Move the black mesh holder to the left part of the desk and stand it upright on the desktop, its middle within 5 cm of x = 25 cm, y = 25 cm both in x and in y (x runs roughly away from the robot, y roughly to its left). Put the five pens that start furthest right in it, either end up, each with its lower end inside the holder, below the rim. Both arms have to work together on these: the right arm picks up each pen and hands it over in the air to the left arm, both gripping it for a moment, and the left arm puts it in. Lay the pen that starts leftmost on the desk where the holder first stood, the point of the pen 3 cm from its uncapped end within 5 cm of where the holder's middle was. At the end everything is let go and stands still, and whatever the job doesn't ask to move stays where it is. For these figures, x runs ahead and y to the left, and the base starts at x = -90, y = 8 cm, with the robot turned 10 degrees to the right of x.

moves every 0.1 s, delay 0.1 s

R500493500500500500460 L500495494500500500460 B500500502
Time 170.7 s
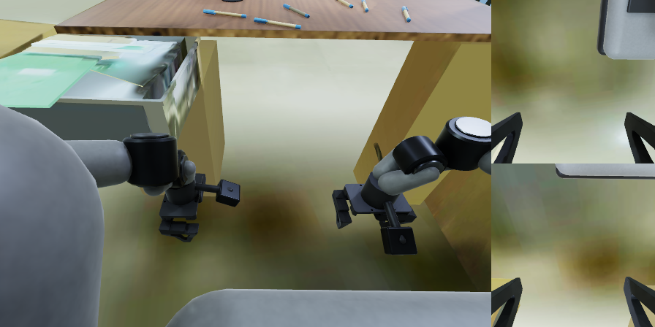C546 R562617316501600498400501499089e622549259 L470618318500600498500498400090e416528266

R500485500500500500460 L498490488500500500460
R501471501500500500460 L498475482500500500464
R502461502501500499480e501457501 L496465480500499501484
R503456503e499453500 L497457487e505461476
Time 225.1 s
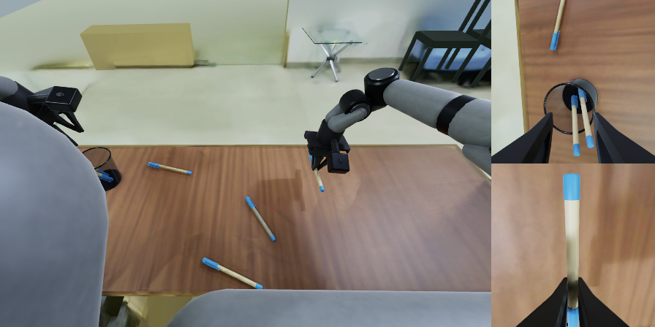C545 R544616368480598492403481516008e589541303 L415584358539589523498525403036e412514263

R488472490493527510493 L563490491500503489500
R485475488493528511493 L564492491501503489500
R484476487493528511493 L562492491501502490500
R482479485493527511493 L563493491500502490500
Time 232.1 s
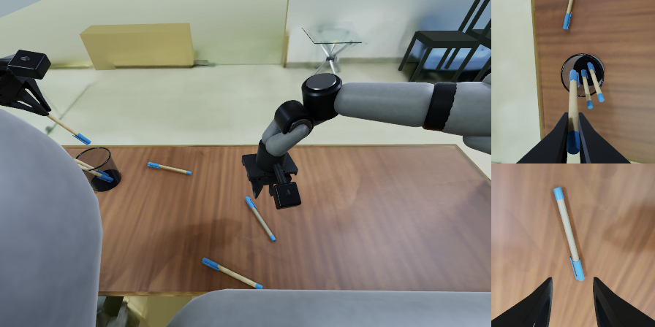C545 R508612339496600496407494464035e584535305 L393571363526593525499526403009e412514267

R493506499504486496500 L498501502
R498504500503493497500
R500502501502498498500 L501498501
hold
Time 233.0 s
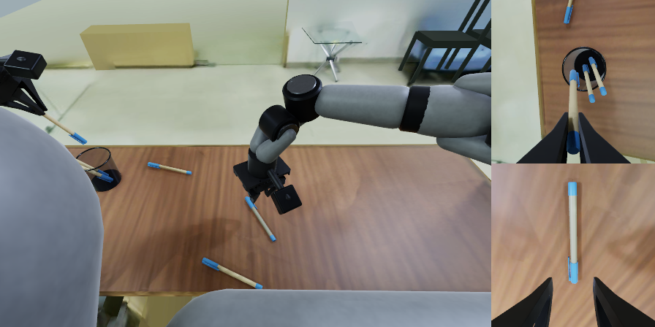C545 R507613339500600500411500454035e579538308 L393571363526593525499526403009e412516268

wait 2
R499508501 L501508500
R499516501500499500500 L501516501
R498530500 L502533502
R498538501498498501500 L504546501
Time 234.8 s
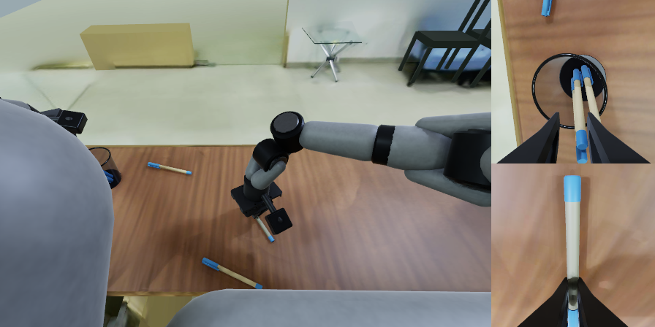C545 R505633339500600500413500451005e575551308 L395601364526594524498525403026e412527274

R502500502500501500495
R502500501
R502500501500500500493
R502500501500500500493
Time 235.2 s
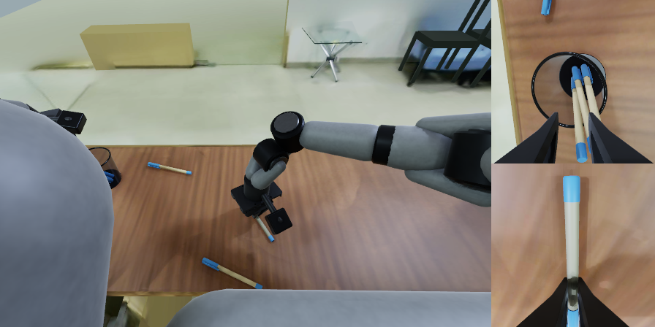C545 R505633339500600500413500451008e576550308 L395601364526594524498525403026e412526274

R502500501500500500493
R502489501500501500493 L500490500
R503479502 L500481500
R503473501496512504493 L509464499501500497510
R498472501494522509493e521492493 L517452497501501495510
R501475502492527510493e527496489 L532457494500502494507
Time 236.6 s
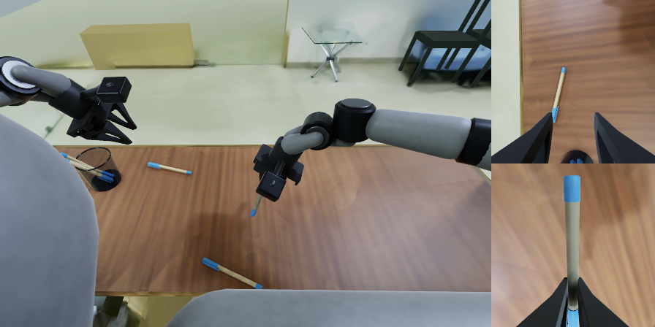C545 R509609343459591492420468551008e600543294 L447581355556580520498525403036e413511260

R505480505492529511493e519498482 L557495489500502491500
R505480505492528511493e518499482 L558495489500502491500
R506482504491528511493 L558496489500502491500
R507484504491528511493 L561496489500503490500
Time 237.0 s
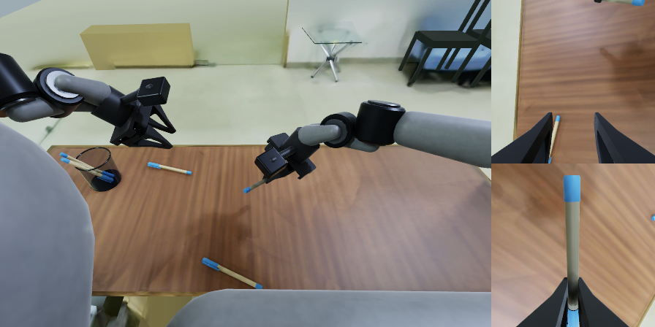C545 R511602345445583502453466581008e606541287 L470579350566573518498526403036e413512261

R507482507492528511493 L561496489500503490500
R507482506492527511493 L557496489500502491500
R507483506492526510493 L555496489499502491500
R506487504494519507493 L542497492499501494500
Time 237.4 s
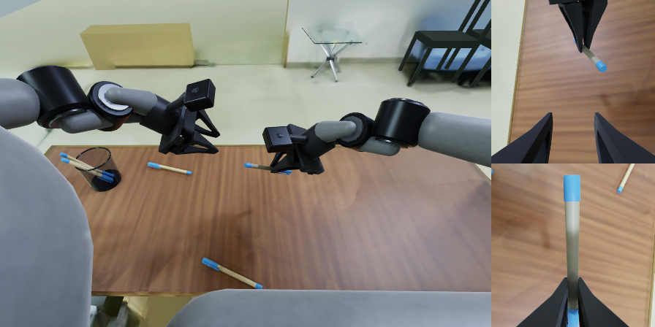C545 R514597348437576515487471595008e610540283 L490578346575564516498526404036e413514264

R505489503496513505493 L530498494500501496500
R501493501498507503493 L514500497
R499496500500503502493 L504500499
R498497499
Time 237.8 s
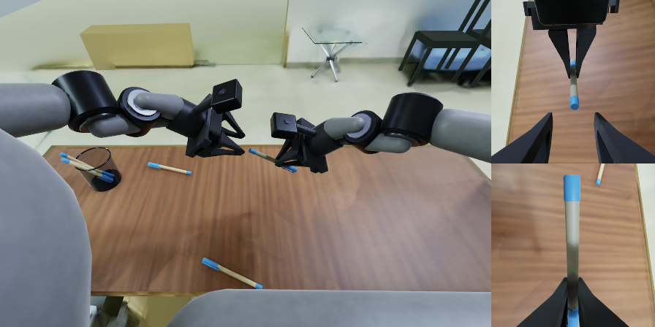C545 R516595349436574520500474596008e611539282 L498577345577562515498527404036e414515267

R498497498
R497496499
R497496499
R497496500
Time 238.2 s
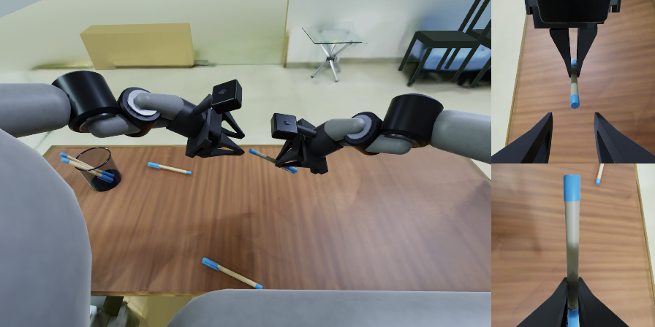C545 R516595349436574520500474597008e611539281 L497578345577562515498526404036e414515267

R498497500
R499498500
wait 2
L503502500
L504504500
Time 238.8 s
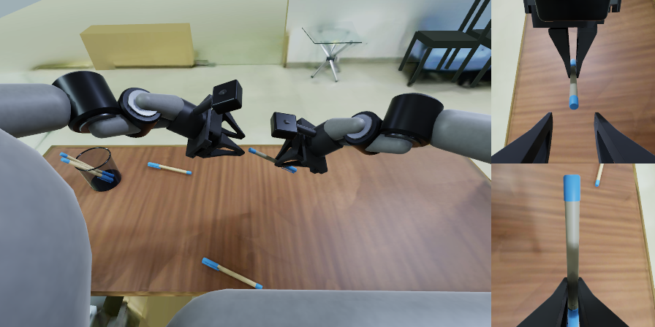C545 R516595349436574520501474597008e611539281 L498578345577562516499526404036e414516267

L509509501
L512513502
L514515503
L514514503
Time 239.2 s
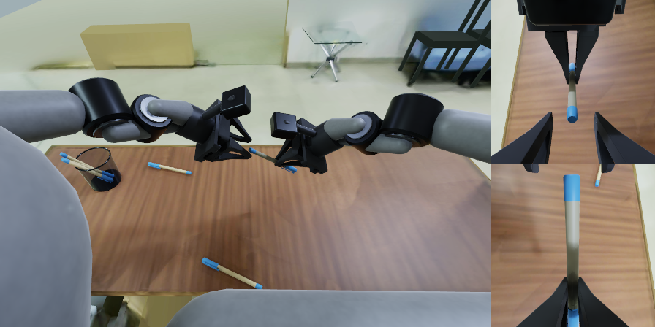C545 R516595349436574520501474597008e611539281 L503582345578561515498526403036e415519271

L510511504
L507508503
L502504502
L499503501
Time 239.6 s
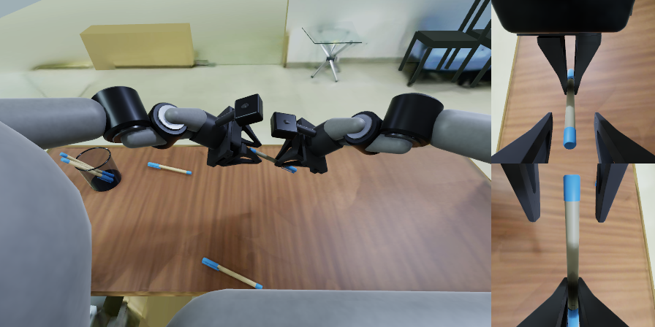C545 R516595349436574520501474597008e611539281 L506584345578561515498526403036e415521274

L498502502500500501464
L498502502500500501464
L498501502500500501478
L498501500500500501493
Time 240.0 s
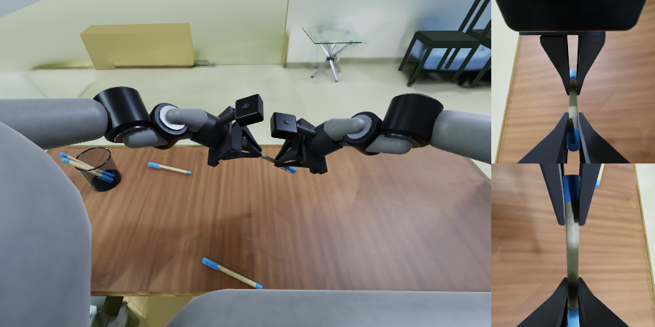C545 R515595349436574520501474597008e611539281 L506584346578561516499526403008e415521274

L498501500500500501493
L499501500500500501493
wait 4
R500499500500500500529
R500499500500499500529
R500499500500500500523
R500500500500500500505 L501496501
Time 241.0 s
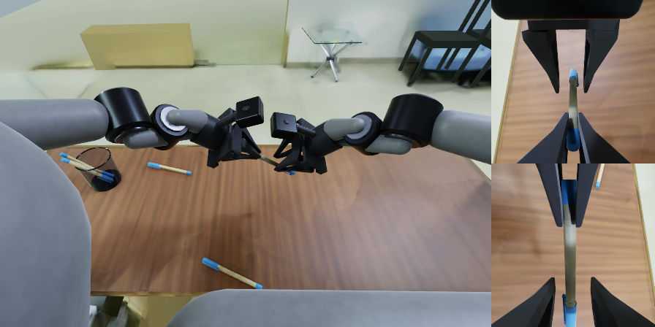C545 R515594349435573520500474597034e611539281 L506585346577562515498526403008e415521274

L501497501
L501497500
L500498500
R506493494500498499500 L491492499
R511485488501497499500 L483486498
R507488481505486497500 L462480500500499504493
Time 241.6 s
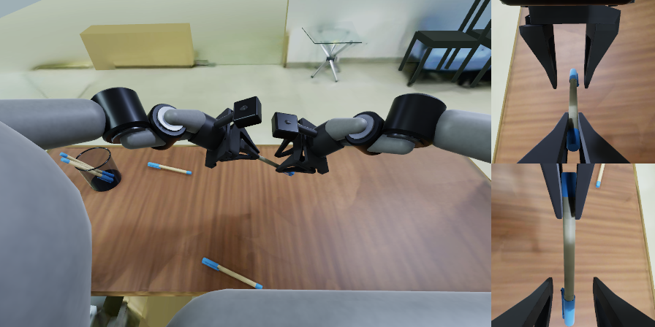C545 R517592347435574520499473596034e612537280 L502584345577563515498525403008e415519271

R498496476508476495500 L448475502501498508493
R493506475510471493500e498490500 L436478507502497510493
R489510475509470493500e495495506 L433484510501496510493
R490510482510470493500 L431491513501496510493
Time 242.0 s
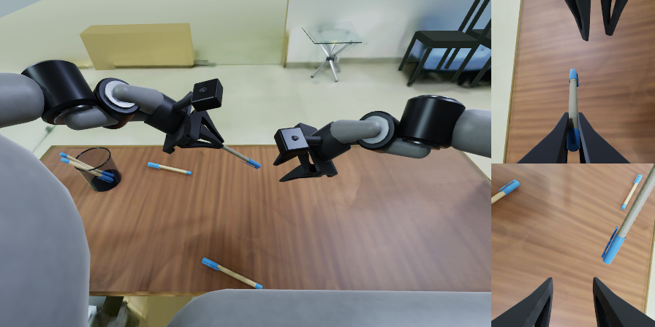C545 R514593336437578503457462582034e612534279 L477577348567572517498525403008e414511261

R488508484511469493500 L433493513501497510493
R486511481510469494500 L433493513501497511493
R486512481509469494500 L433494512500497511493
R486512480509470493500 L434494512500497510493
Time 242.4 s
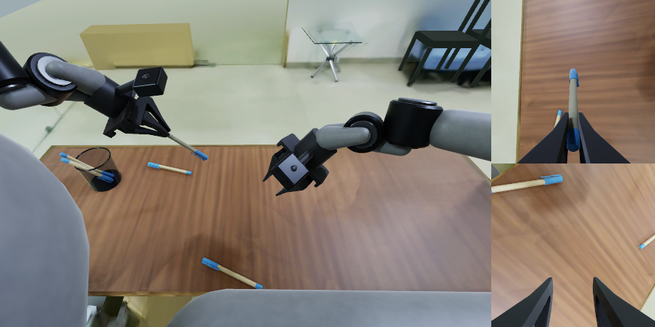C545 R509597330446584490424457549034e609538284 L450575354555581520498525403008e413509258

R486512480510469493500 L434496512501497510493
R486511480510469494500 L434497511500498510493
R487511482510469493500 L435496511500498510493
R487512481510469493500 L436496512500497510493
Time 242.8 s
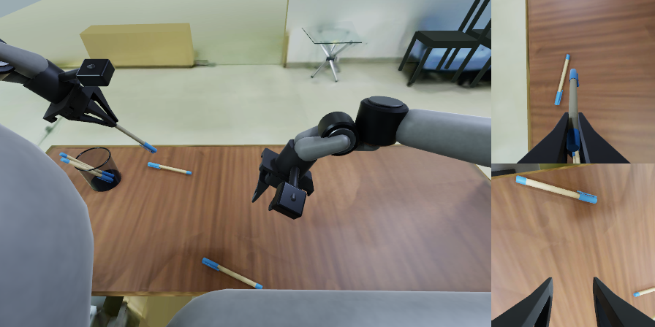C545 R505601323459590483409460512034e603542291 L424573358543587523499526403008e413510260

R486511481510469493500 L439498511500498510493
R486511481510469493500 L439498511499498510493
R486511482511469494500 L441498511499498509493
R486510482511469494500 L458500509500499506493
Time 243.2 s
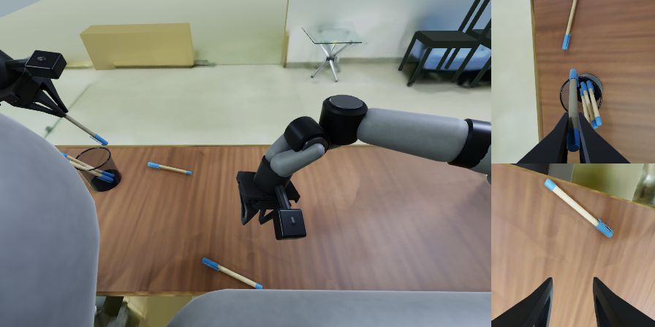C545 R499606315477596483412472461034e592546300 L396570363528593525500526404008e413514267

R487511482510469493500 L472503506500500504493
R486510483510469493500e466506518 L489503503
R486510484511469493500 L499501503
R486510483511469494500
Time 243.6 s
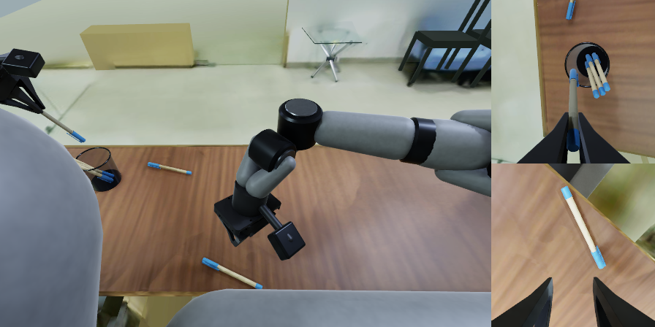C545 R495610309490599489431485429034e581548306 L391571365525593525499526403008e413517271

R487510484511470494500
R489507487508477495500
R491506490506484496500e476488507
R495504496504492498500e487489504
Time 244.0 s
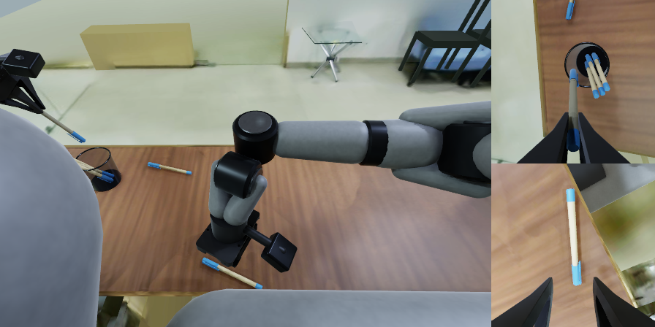C545 R491613304499600499457499410034e571548310 L391571365525593525499526403008e413517271

R498501498501497499500
hold
hold
hold
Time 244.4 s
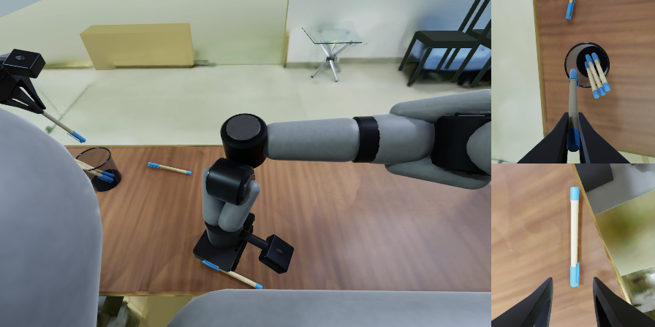C545 R491614304500600500459501409034e568546310 L391571365525594525498526403008e413517271

hold
R498508500 L501507501
R497516501 L501515501
R496530501 L503532503
R495538499 L504544504
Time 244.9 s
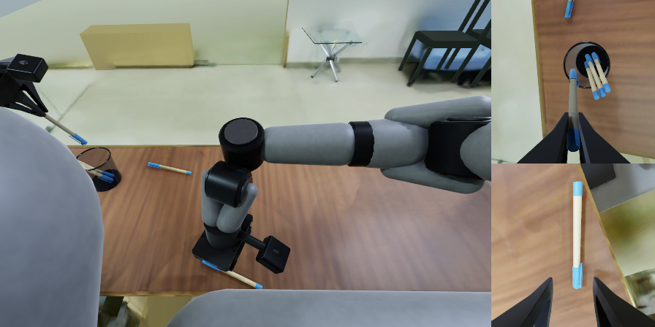C545 R489619306500600502459502409034e567550310 L391576366525593526499527404008e413519272

R497535496 L505552503
R498527495 L506551503
R499516496 L503539502
R499510498e499502499 L502528501
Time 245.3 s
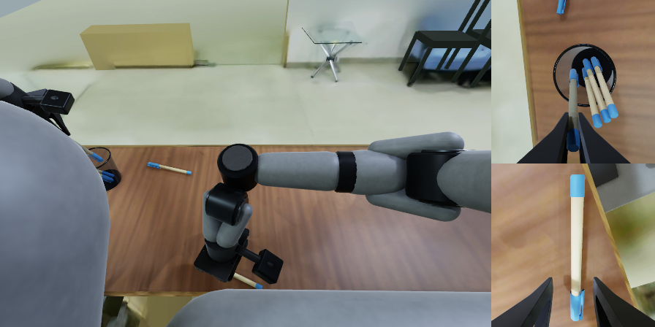C545 R488631305501600501459501409034e565559308 L393595367525594524498526403008e413525275

R499505498e499497500 L501518501
R501504500 L500512501
R500503502 L500506501
R500503501 L499502500
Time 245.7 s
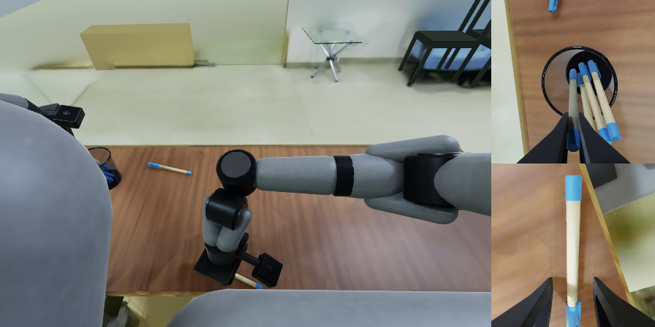C545 R488632305500600500460501408034e564560308 L394601367526594524498525403008e413528277

R500502500500500500465 L498499501500499499519
R500501499500500501465 L498499501500499499519
R500501499500500501479 L499499500500499500516
R500501500500500500494e500496501
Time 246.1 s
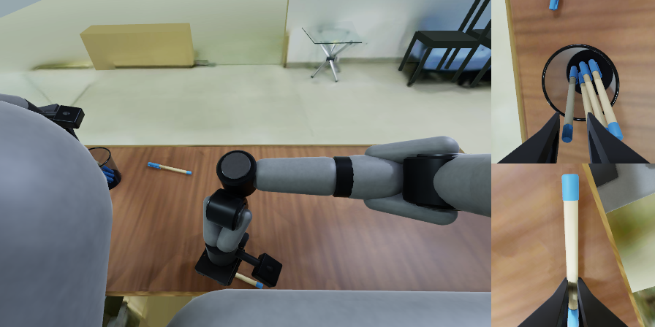C545 R488633305500600500460500408008e564560308 L394601367526594524498525403026e413529277

R500501500500500500493e499495501
R501500499501500500493 L499498501
hold
R501501501501500499494
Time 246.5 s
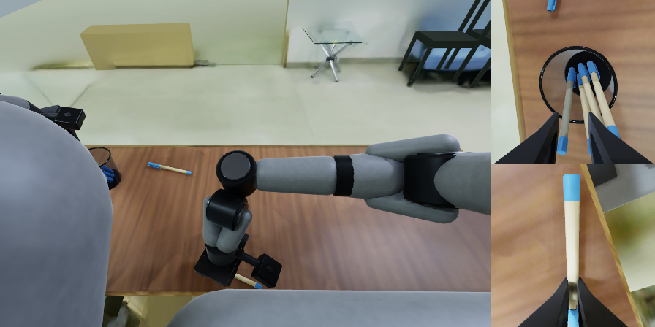C545 R488633304499600500460500408008e564560308 L394601367526594524498525403026e413529277

R500500501500500500493
R501500500500500500493
hold
R500488501500502500493 L500491500
R500476501499503500493 L500484500
R501467502495514503493 L505470499500501498500
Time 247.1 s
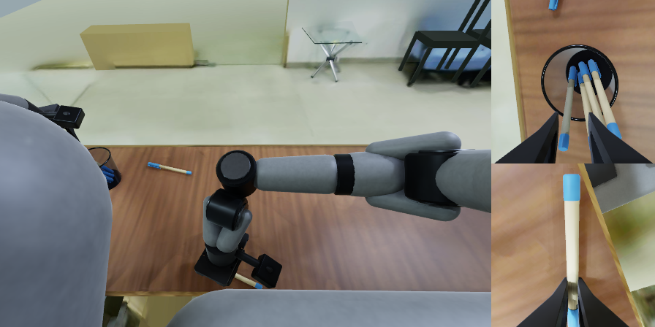C545 R488628304499600497455497411008e568556308 L394597367526593525499526403026e413526275

R501465505493524505493 L510462498500502496500
R507469511491530506493 L523460494500502494511
R509472513490530506493 L535465490500502493511
R511475514489530506493 L544475487499503493506
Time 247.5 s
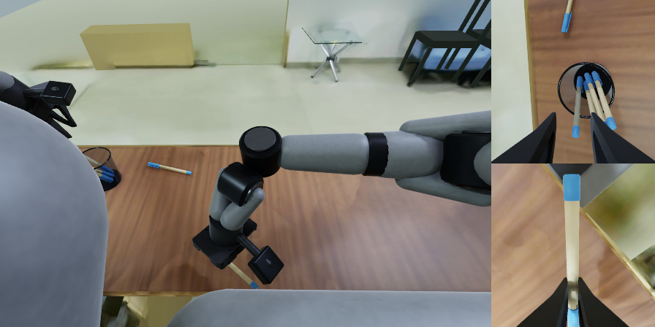C545 R489618306489599489428485432008e576550307 L402584365534591524499526403035e412520271

R511477516489531506493 L546481487500503492500
R511478518490531507493 L548487487500502492500
R512480519489531507493e534498481 L549490487500502492500
R513483519489530507493e531500480 L551491487500502492500
